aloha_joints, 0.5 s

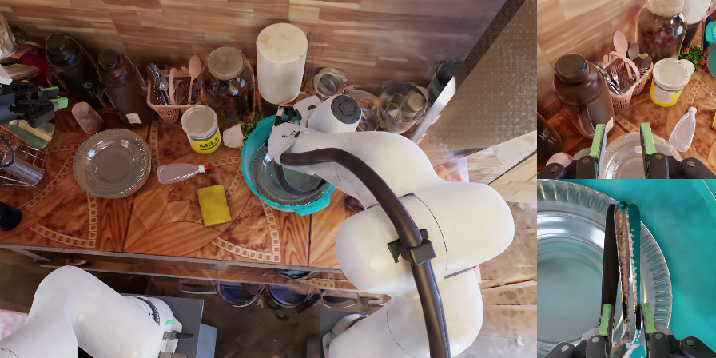R joints 24 10 -4 -140 31 163 -87, 509 -92 106, 19 22 -96, 97 -17 15, 29. L joints -28 -36 65 -137 -30 130 98, 464 483 360, 61 -56 -56, -67 -74 0, 35. Camera -15 -36 1150, 37 2 -93, 8 -100 1
[-0.494, -0.621, 1.140, -2.391, -0.528, 2.264, 1.718, 0.39, 0.427, 0.183, -0.065, -2.448, 0.548, 2.848, -1.520, 0.32]

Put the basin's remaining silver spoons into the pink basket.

[-0.494, -0.621, 1.140, -2.391, -0.528, 2.264, 1.718, 0.38, 0.424, 0.194, -0.058, -2.454, 0.554, 2.886, -1.532, 0.33]
